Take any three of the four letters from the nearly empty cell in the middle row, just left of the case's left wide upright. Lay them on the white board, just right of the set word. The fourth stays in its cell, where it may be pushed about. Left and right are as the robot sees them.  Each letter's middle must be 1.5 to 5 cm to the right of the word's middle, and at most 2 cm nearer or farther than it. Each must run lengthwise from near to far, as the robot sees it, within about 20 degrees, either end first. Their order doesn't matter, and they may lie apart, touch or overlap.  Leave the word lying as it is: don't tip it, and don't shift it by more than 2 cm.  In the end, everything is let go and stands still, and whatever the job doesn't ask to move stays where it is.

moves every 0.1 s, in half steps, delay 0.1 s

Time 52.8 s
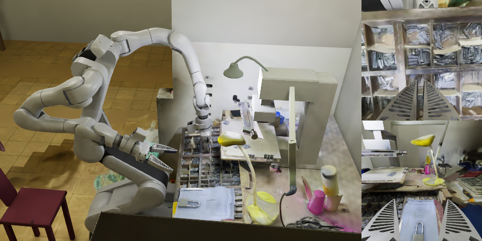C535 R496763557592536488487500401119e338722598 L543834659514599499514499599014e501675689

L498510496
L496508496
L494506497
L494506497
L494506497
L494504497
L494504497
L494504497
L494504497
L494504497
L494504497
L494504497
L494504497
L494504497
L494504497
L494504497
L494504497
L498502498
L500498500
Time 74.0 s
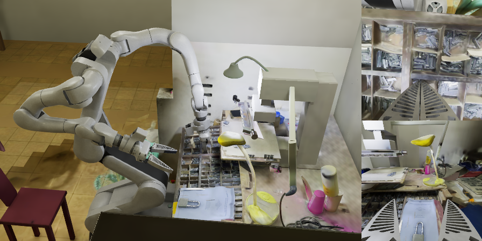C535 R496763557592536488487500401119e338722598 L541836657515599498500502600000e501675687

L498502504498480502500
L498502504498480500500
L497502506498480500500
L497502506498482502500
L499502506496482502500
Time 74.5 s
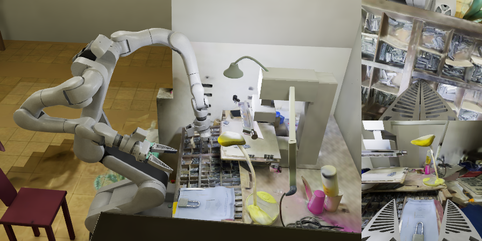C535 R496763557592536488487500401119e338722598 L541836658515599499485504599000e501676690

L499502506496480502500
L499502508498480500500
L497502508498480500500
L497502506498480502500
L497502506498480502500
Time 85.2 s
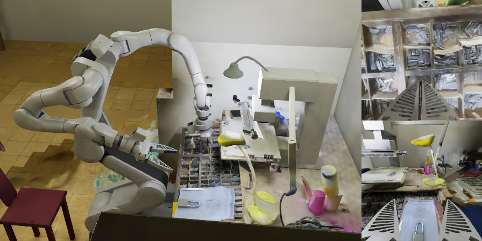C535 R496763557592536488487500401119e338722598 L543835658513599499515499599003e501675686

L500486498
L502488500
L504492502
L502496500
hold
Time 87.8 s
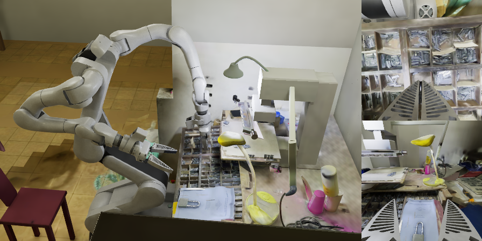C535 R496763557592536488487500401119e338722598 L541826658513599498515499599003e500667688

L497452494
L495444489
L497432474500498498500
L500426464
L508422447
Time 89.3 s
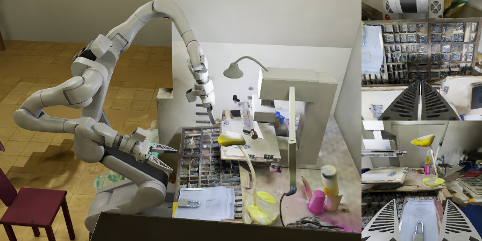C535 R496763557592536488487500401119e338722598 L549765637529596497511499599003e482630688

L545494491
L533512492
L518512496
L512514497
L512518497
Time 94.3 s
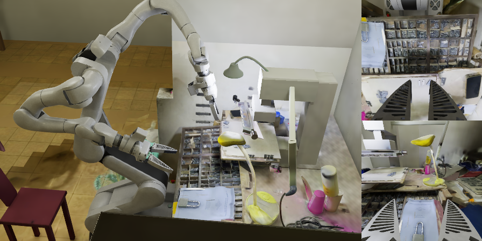C535 R496763557592536488487500401119e338722598 L550757637531595497511500599044e478626690

hold
hold
hold
hold
hold
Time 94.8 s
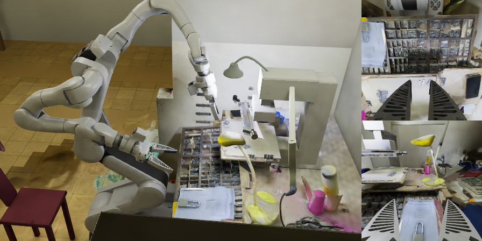C535 R496763557592536488487500401119e338722598 L550756637531595497511500599044e478626690

hold
hold
hold
hold
hold
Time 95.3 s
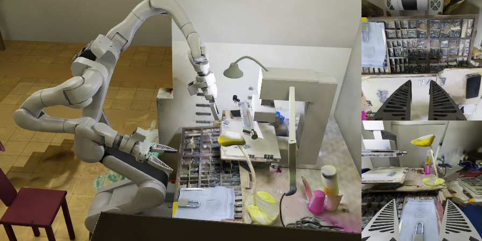C535 R496763557592536488487500401119e338722598 L550756637531595497511500599044e478626690

hold
hold
hold
hold
hold
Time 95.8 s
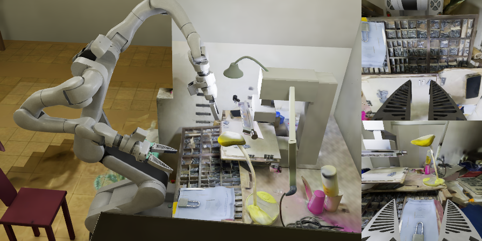C535 R496763557592536488487500401119e338722598 L550756637531595497511500599044e478626690

done
